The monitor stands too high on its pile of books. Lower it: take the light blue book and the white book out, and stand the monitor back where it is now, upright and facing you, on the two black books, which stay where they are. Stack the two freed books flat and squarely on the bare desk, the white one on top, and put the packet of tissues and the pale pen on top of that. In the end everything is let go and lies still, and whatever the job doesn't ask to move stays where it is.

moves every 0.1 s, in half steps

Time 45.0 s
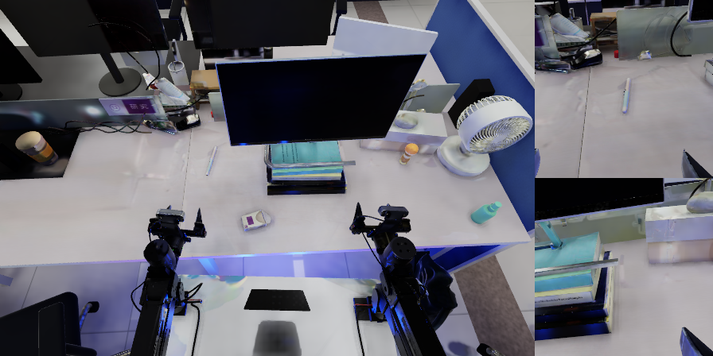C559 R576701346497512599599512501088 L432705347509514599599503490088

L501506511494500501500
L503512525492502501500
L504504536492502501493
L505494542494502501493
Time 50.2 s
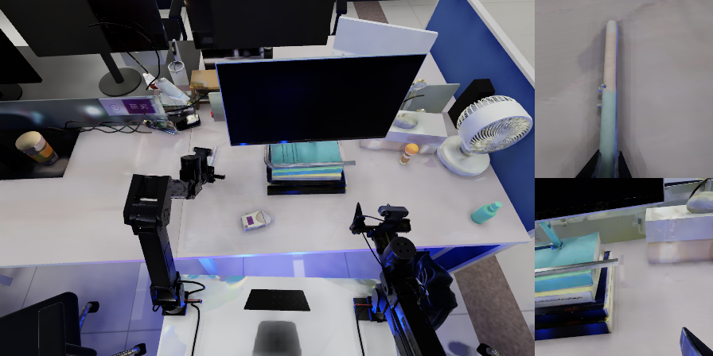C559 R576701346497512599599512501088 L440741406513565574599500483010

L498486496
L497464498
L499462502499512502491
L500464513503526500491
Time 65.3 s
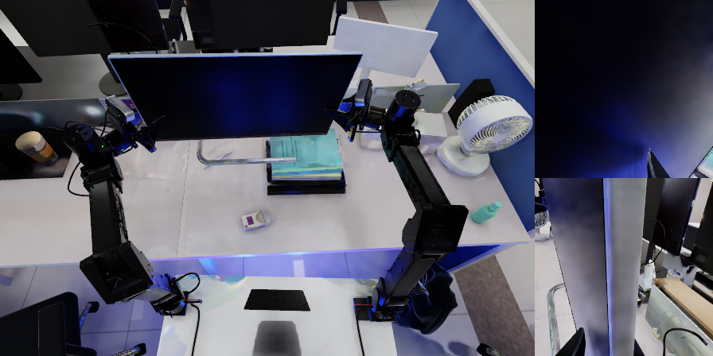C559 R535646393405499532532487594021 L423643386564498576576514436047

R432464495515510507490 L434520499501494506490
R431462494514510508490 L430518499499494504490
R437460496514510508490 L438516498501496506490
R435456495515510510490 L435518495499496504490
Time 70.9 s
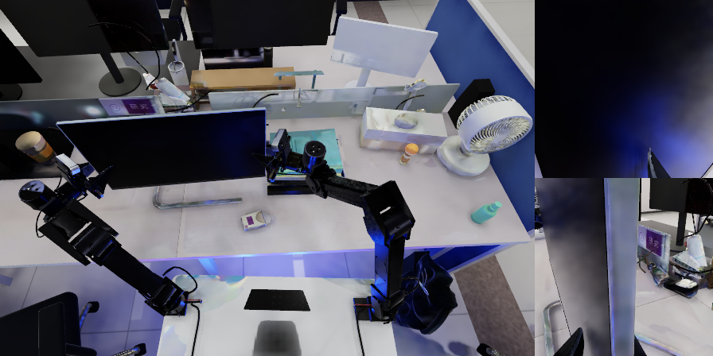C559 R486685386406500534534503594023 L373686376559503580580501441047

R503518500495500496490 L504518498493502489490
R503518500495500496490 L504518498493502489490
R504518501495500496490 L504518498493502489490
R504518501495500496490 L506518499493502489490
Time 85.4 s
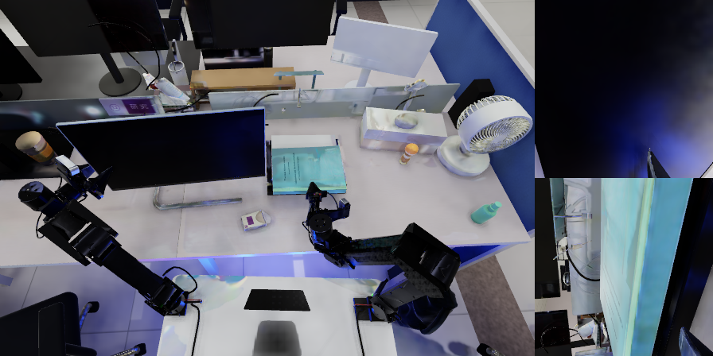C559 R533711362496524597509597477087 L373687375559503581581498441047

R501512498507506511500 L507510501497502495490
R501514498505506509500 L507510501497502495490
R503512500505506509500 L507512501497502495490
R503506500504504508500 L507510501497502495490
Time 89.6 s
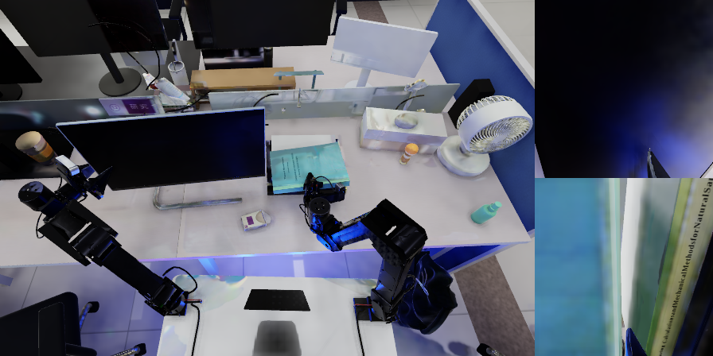C559 R533712378498516599510598485023 L373687375559503581581498441047

R503446505519506518490 L507510501497502495490
R503448505519506518490 L507510501497502495490
R503446505519506518490 L506510502497502495490
R502450504518504516490 L506510502497502495490
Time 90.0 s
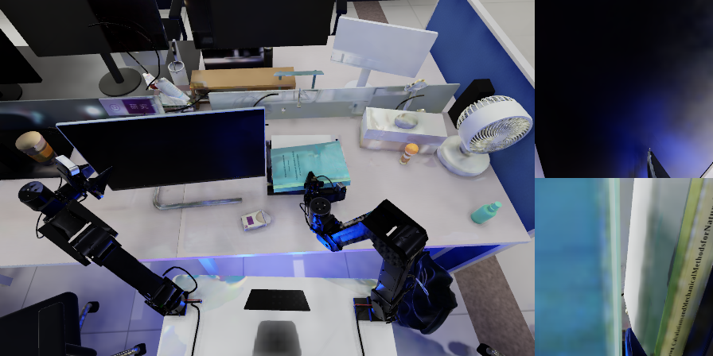C559 R533709378499512599507599488023 L373687375559503581581498441047

R499462504515502514490 L507512501497502495490
R498478503508500509490 L507512501497502495490
R496490502503498505490 L506510502497502495490
R496498502 L506510502497502495490
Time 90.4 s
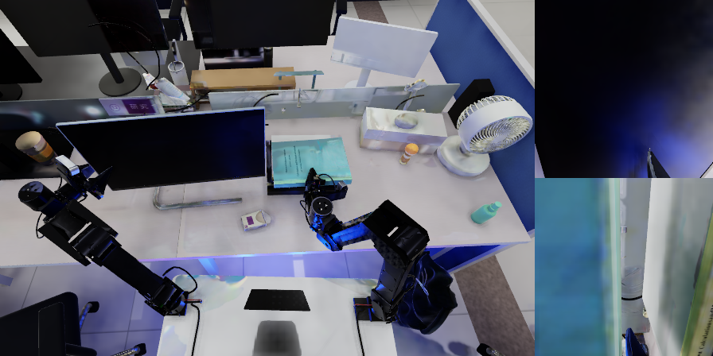C559 R533706379500508600503600492023 L373687375559503581581498441047

R496498502 L507510501497502495490
L507512501497502495490
L506512502497502495490
L506510502497502495490
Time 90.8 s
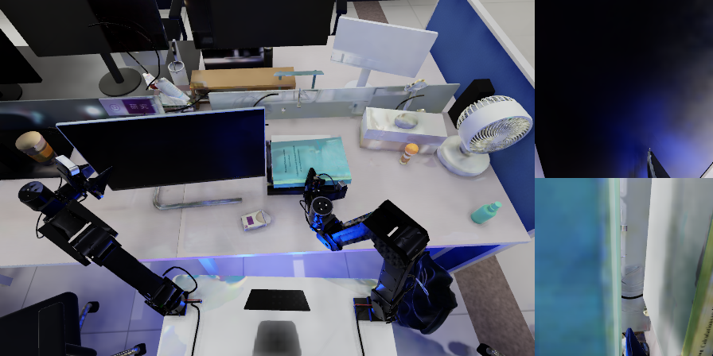C559 R533706379499507600502600493023 L373687375559503581581498441047

L507510501497502495490
R529500495 L507512501497502495490
R561500490 L506510502497502495490
R561500490 L506510502497502495490
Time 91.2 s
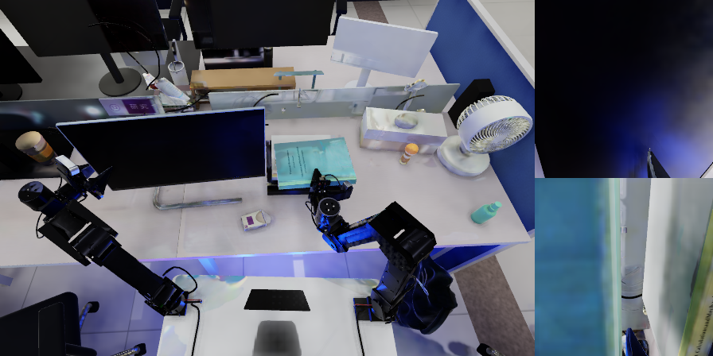C559 R539705378498508600502600492023 L373687375559503581581498441047

R564500489500506500490 L507510501497502495490
R561500487 L507510501497502495490
R568500485 L506510502497502495490
R549500490 L506512502497502495490
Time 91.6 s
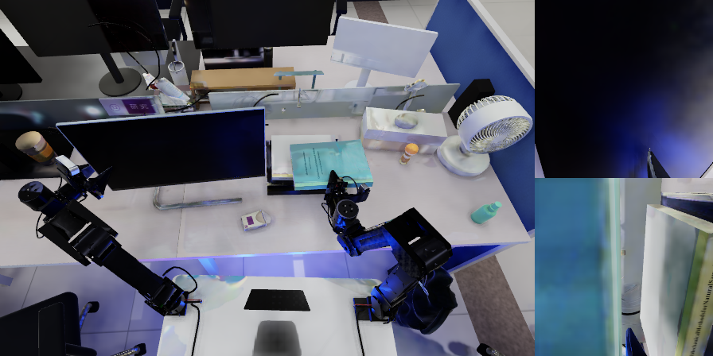C559 R552706376501508600502600492023 L373687375559503581581498441047

R551498489 L507512501497502495490
R557498486 L507510501497502495490
R570498486500498500490 L506510502497502495490
R551498489 L506510502497502495490
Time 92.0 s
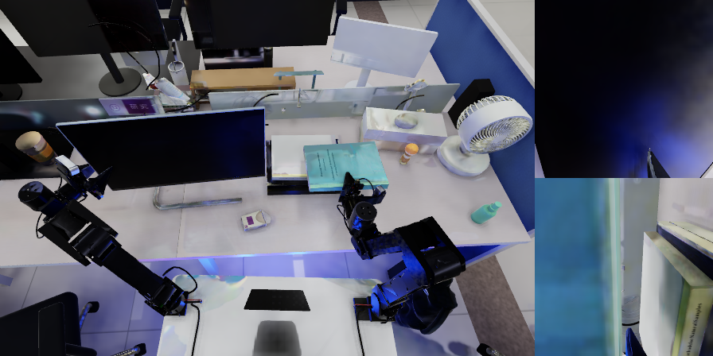C559 R563705374502508600501600492023 L373687375559503581581498441047

R549500490 L506510502497502495490
R554504486 L507512501497502495490
R562504485 L507512501497502495490
R570502486 L506510502497502495490
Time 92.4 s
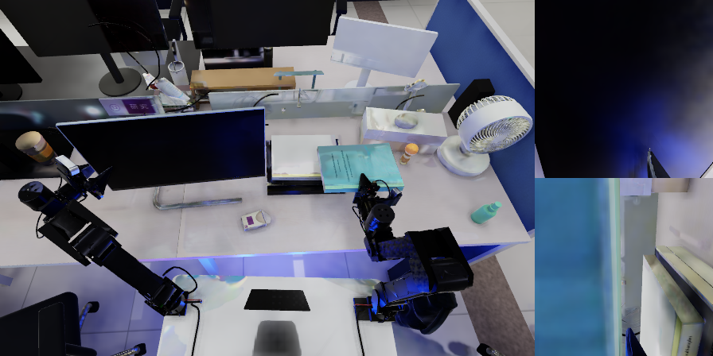C559 R575705372502508600500600492023 L373687375559503581581498441047

R570504486498500499490 L506510502497502495490
R553504488 L506510502497502495490
R550510488 L507510501497502495490
R557516489496494499490 L507512501497502495490
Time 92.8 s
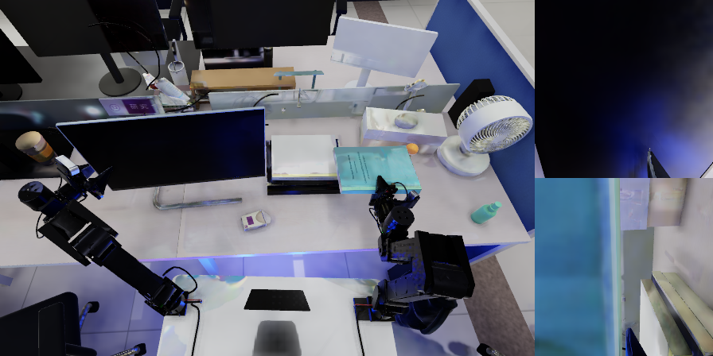C559 R588706370503509600499600491023 L373687375559503581581498441047

R550514488496496499490 L506512502497502495490
R550526491491498498490 L506510502497502495490
R551540494484496498490 L507510501497502495490
R536540496484494500490 L507510501497502495490
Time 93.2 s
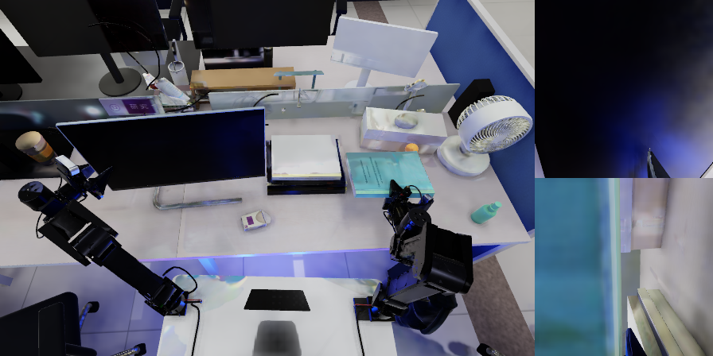C559 R599710369504515599498599485023 L373687375559503581581498441047

R535546497483494499490 L506512502497502495490
R537554498480494500490 L506510502497502495490
R528550497482494501490 L506510502497502495490
R521550496482496501490 L506512502497502495490
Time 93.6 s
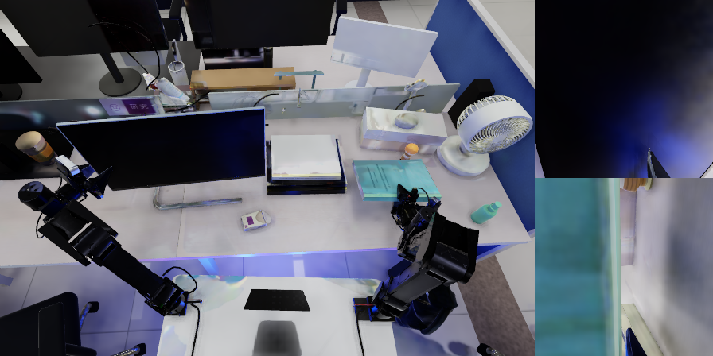C559 R608718368505525597498597475023 L373687375559503581581498441047

R513546500483492502490 L507510501497502495490
R502550501483490502490 L507510501497504495490
R493556502480492502490 L506512502497502495490
R489542501486492502506 L507512501497502495490
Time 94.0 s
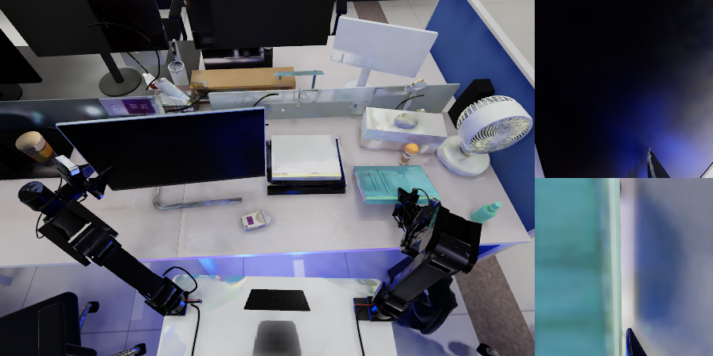C559 R610725369504534594499594466023 L373687375559503581581498441047

R488526499493494502500 L507510501497502495490
R488514499496494502514 L506510502497502495490
R490510500496494502507 L506510502497502495490
R488520496488496506510 L506512502497502495490
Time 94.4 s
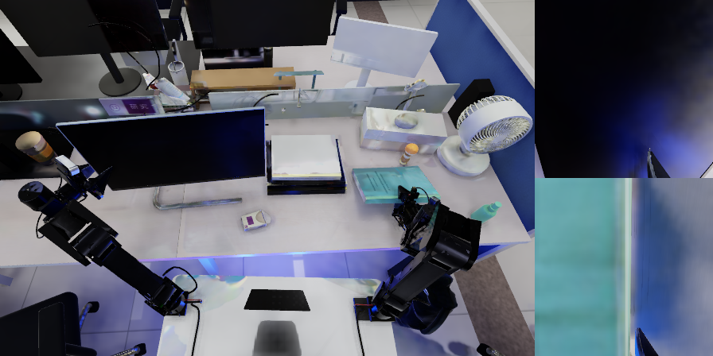C559 R610724370504533594501595467034 L373687375559503581581498441047

R486530492482496506500 L506512502497502495490
R487536490474496507517 L506510502497502495490
R487542487468498508513 L507510501497502495490
R485550486464498507519 L507512501497502495490
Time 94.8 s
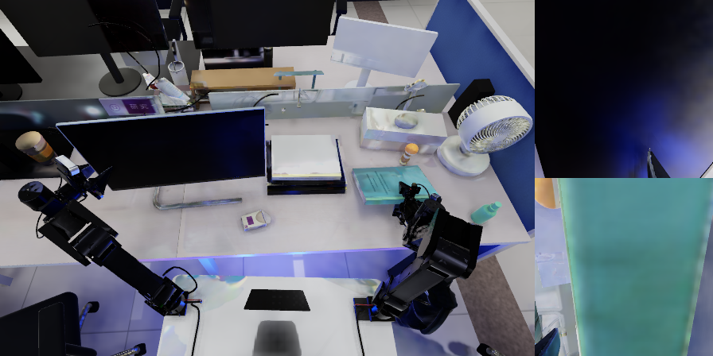C559 R611724371504538593501593462051 L373687375559503581581498441047

R485554486461498508512 L506510502497502495490
R485562483457496510517 L506510502497502495490
R483566479455496508510 L506510502497502495490
R481570475455496508512 L506510502497502495490
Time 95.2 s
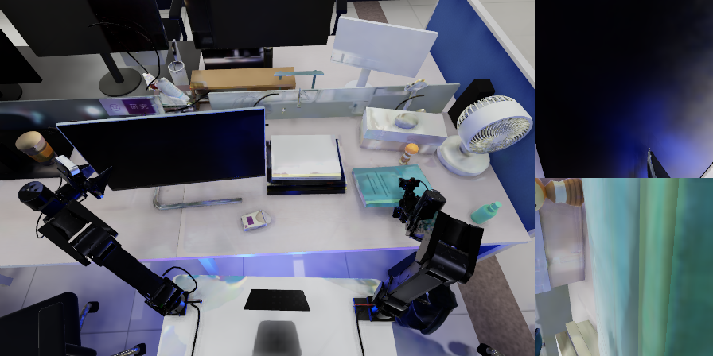C559 R611726373505552585502585448075 L373687375559503581581498441047

R479570471457498510507 L506510502497502495490
R479560458466498511500 L506510502497502495490
R479554443473498512500 L506510502497502495490
R478550434479496511500 L506510502497502495490
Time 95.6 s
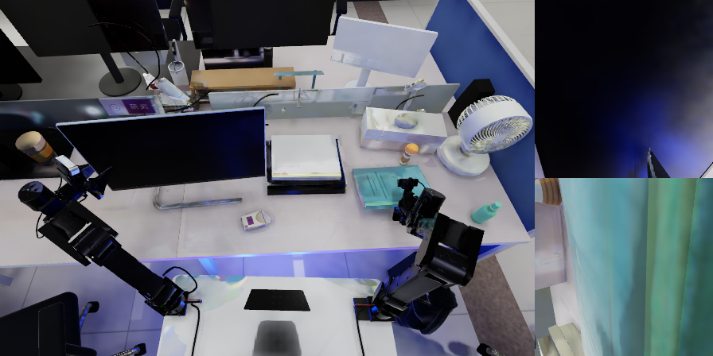C559 R611728370505558581502581442080 L373687375559503581581498441047

R479550433479496511500 L507512501497502495490
R478546434479496511500 L507510501497504495490
R478544434481496511500 L506510502497502495490
R477542436480496512500 L506510502497502495490
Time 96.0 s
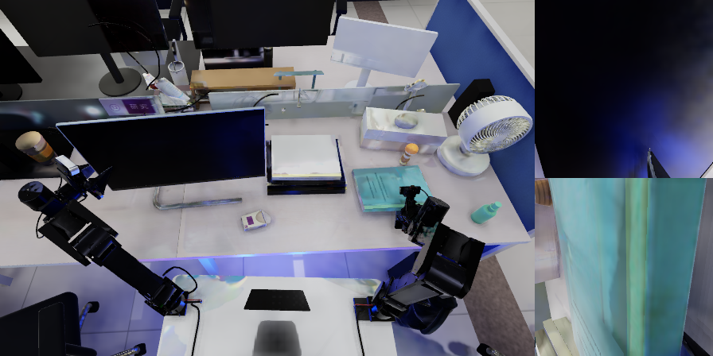C559 R611729363506559581502581441081 L373687375559503581581498441047

R477538439480496512500 L506512502497502495490
R475520445483496512500 L506510502497502495490
R474510449483494512500 L506510502497502495490
R470516451479494517500 L506510502497502495490
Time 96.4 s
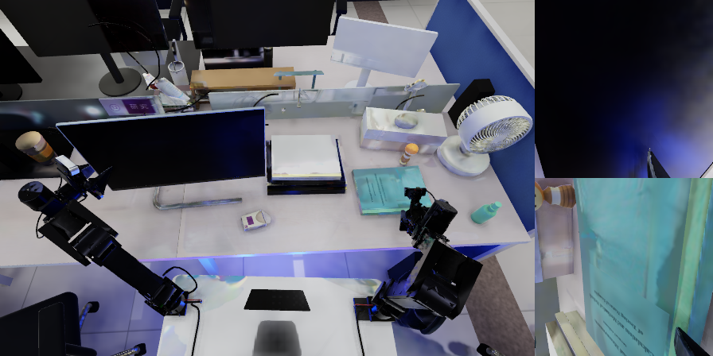C559 R612721360507555583505583444081 L373687375559503581581498441047

R470536444472498519500 L507510501497502495490
R470550451471498521500 L507510501497502495490
R471558459472498519500 L506512502497502495490
R471562462474498520500 L506510502497504495490
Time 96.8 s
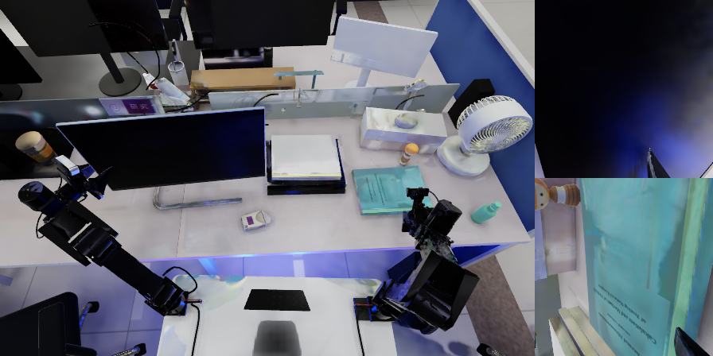C559 R612719358506556582505582443081 L373687375559503581581498441047

R473562463475498519500 L506510502497504495490
R473560463475498519500 L507510501497502495490
R472560465475498519500 L507510501497502495490
R476552469479500517500 L506510502497502495490
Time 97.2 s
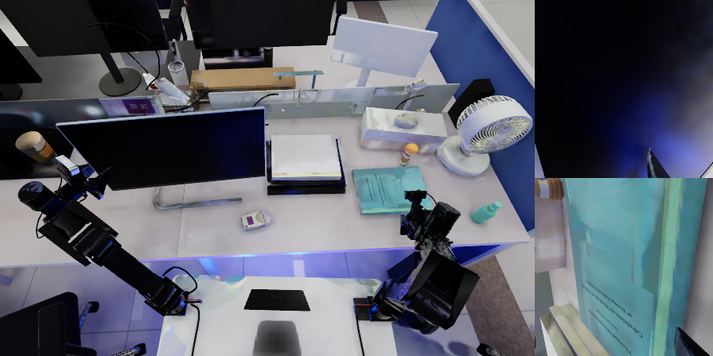C559 R610723356504560580503580440081 L373687375559503581581498441047

R481538475483500512500 L506510502497502495490
R487524485488500509500 L507510501497502495490
R492514491493500505500 L507510501497502495490
R497506495 L506512502497502495490
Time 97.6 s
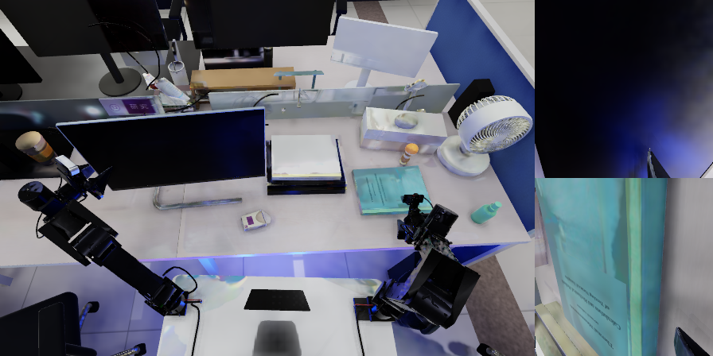C559 R609726354502565576499576435081 L373687375559503581581498441047

R498504496 L506512502497502495490
L507510501497502495490
L507510501497502495490
L506512502497502495490
L506510502497502495490
R482480506501494493500 L507510501497502495490
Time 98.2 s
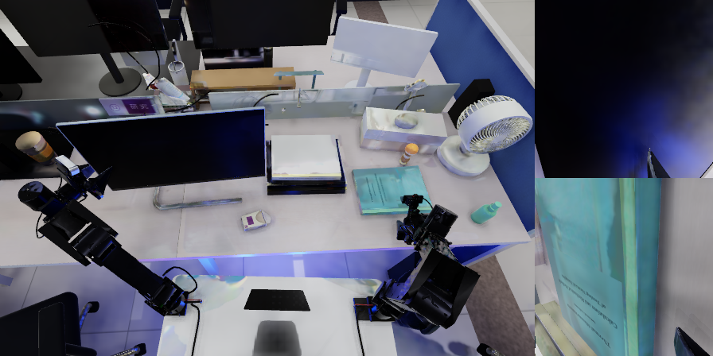C559 R608727353501565576499576435081 L373687375559503581581498441047

R467460513498488486500 L507510501497502495490
R451434520498480476500 L506510502497502495490
R446422521498478470500 L506512502497502495490
R435422525497476468500 L506510502497502495490
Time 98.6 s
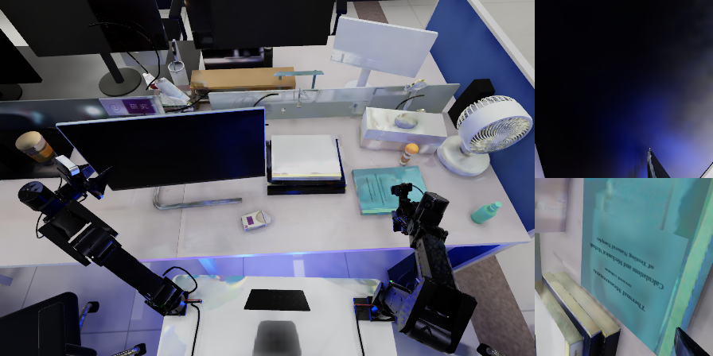C559 R597713358499564577520575437081 L373687375559503581581498441047

R429426529496476466500 L507510501497502495490
R435446531496478466500 L507510501497502495490
R444464532497478468500 L506510502497502495490
R472486519497488478500 L506510502497502495490
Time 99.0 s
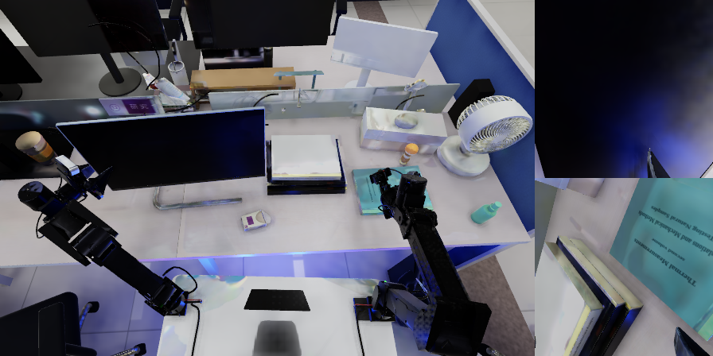C559 R584704363497565576544568442081 L373687375559503581581498441047

R473492522498488476500 L507510501497502495490
R463492532499482472500 L507510501497502495490
R447490542500476467500 L506510502497502495490
R446490546503478467500 L506510502497502495490
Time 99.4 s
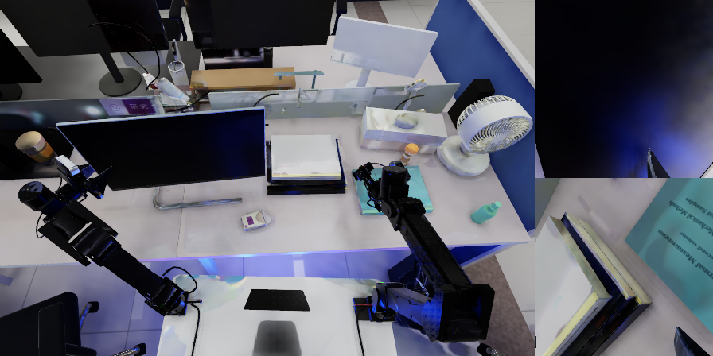C559 R574704369498567574563559449081 L373687375559503581581498441047

R466490534503486477500 L506510502497502495490
R464490536503486477495 L507510501497502495490
R457490542504482472495 L507510501497502495490
R464494533503484477500 L506510502497502495490
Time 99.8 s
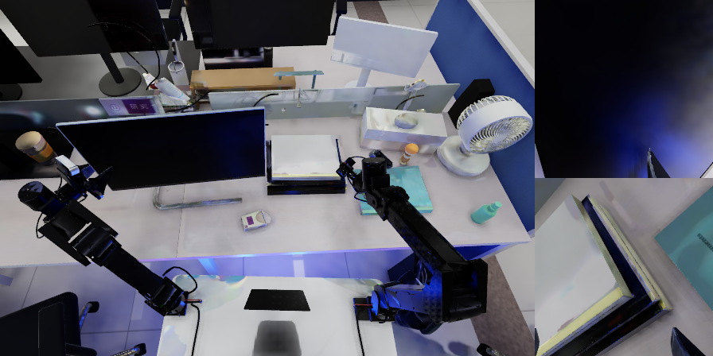C559 R566703374498568573575550457077 L373687375559503581581498441047

R466490534503486477500 L506512502497502495490
R454488543504482472500 L506510502497502495490
R461492533503486477500 L506510502497502495490
R464496533503486477500 L507510501497502495490
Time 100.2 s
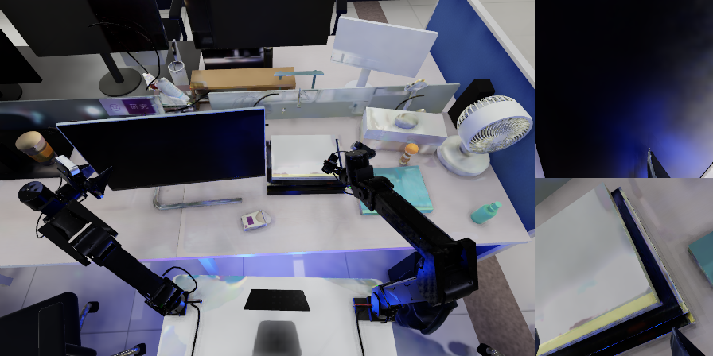C559 R556703381498568573587538468076 L373687375559503581581498441047

R458492541504482472500 L506512502497502495490
R463494532502484478500 L506510502497502495490
R463494532503484477500 L507510501497502495490
R456494540501482473500 L506510502497502495490
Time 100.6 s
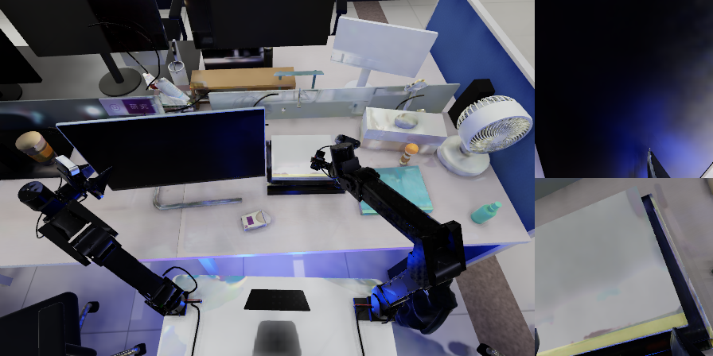C559 R548703387498568573595525480076 L373687375559503581581498441047

R463494532502486478500 L506510502497502495490
R468494528502488478495 L507510501497502495490
R469494529502488478495 L506510502497502495490
R467494530502486478500 L506512502497502495490
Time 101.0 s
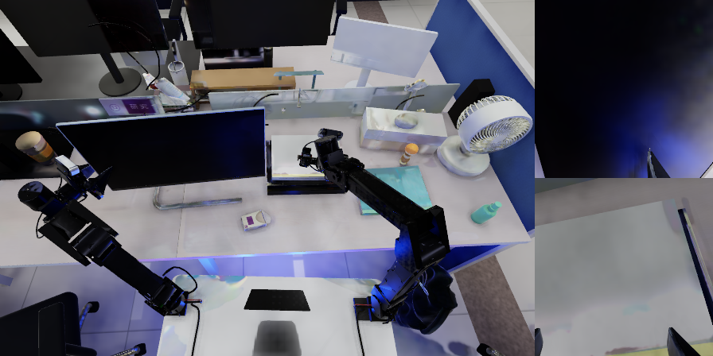C559 R540703393498568573599514490072 L373687375559503581581498441047

R480496520502490484500 L506510502497502495490
R485494516503494487500 L506510502497502495490
R486494517503496487500 L507510501497502495490
R485494516501496488500 L507510501497502495490
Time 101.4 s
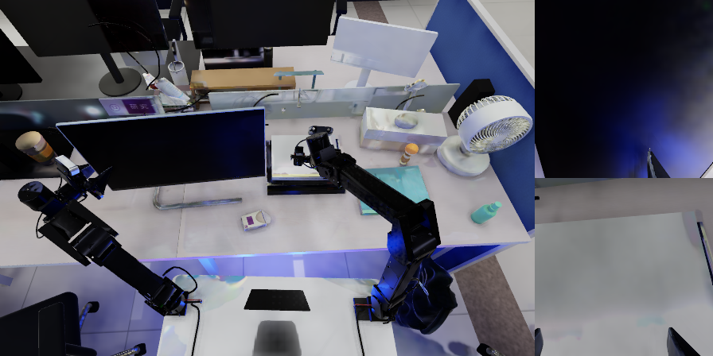C559 R535703395498568573600506497072 L373687375559503581581498441047

R490496513500496490500 L506510502497502495490
R493494512502498491500 L506510502497502495490
R493494512503498492500 L507510501497504495490
R490494513503498492500 L506510502497502495490
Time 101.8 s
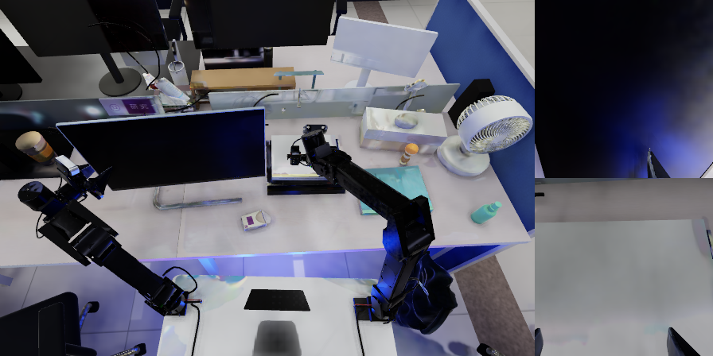C559 R533703397498569573600502500072 L373687375559503581581498441047

R493494512503498492500 L506510502497502495490
R498494509502500494500 L506510502497502495490
R503494505 L506510502497502495490
R505494504 L506510502497502495490
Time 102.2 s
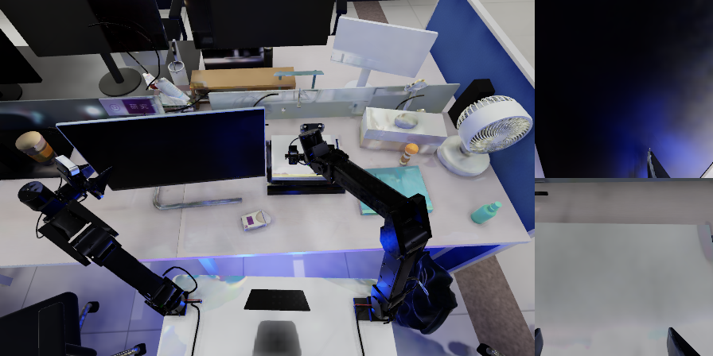C559 R532703398498569573600500502072 L373687375559503581581498441047

R505494504 L507510501497502495490
R505494504 L506510502497502495490
R503496502 L506510502497502495490
L506510502497504495490
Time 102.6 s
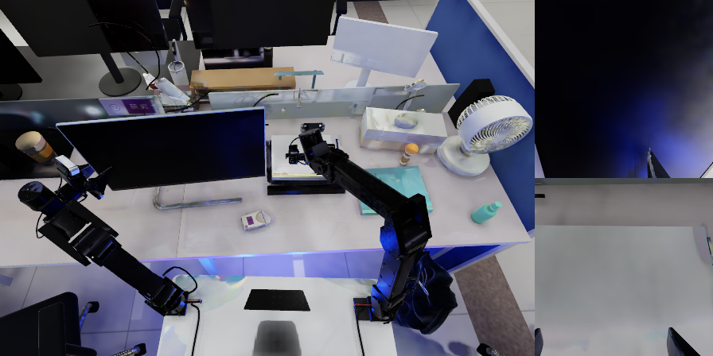C559 R532702398500568573600499501072 L373687375559503581581498441047

L506510502497502495490
L507510501497502495490
L507510501497502495490
L506510502497502495490
L506510502497502495490
L506510502497502495490
R503512528 L506510502497502495490
R505524555497500500500 L507510501497502495490
R505522542 L507510501497502495490
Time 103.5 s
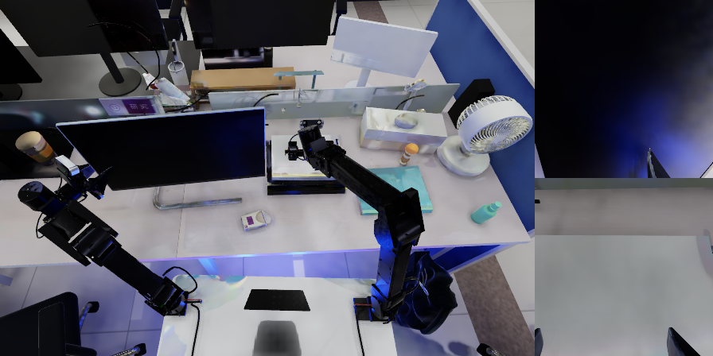C559 R532704403500568573600499501072 L373687375559503581581498441047

R505520542 L506510502497504495490
R500522556497498500500 L506510502497504495490
R503532568 L507510501497502495490
R508536567494500501500 L507510501497502495490
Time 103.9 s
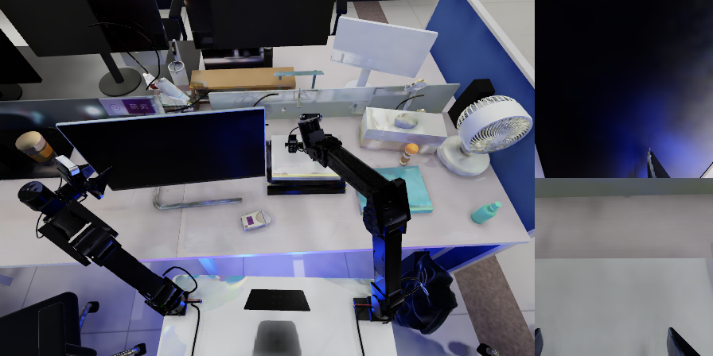C559 R533710415501569572600498500072 L373687375559503581581498441047

R505532565494498501500 L506510502497502495490
R505530562494498501500 L506510502497502495490
R505534562494498501500 L507512501497502495490
R506534563494498501500 L507510501497502495490
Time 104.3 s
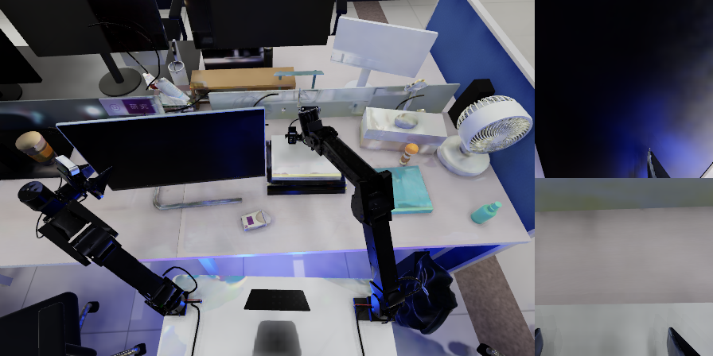C559 R534715429501571571600499499072 L373687375559503581581498441047

R504526544 L506510502497502495490
R504524536494500501500 L506510502497502495490
R504522544 L506510502497502495490
R503530538493498502500 L507510501497502495490
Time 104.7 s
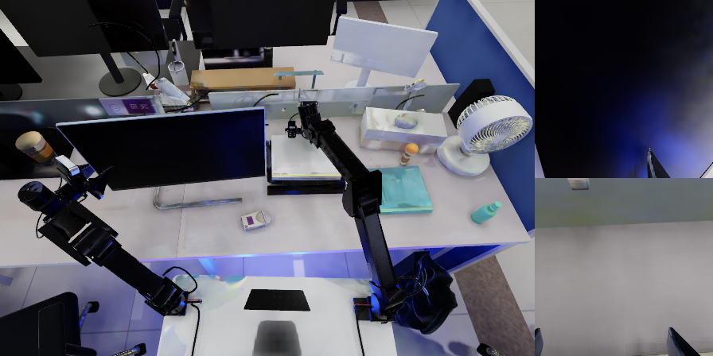C559 R535720438502571570600499499072 L373687375559503581581498441047

R503538525492498501500 L507510501497502495490
R504542511492498501500 L506510502497502495490
R500546503494498501500 L506512502497502495490
R499546492492498501500 L507510501497502495490
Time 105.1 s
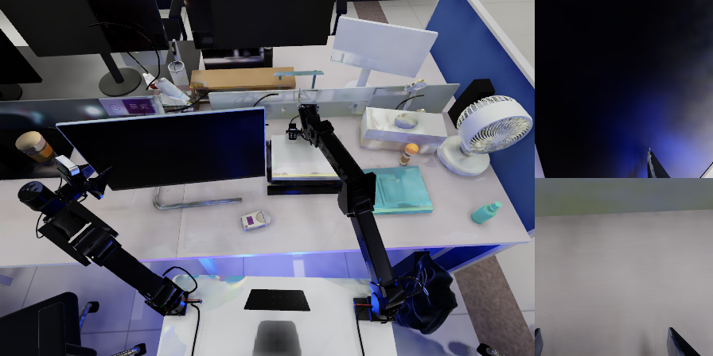C559 R536727441502574567600499498072 L373687375559503581581498441047

R500544487488498499500 L507510501497502495490
R501558473480496497500 L506510502497502495490
R502574461474496495500 L506512502497502495490
R502582448467496494500 L507510501497502495490
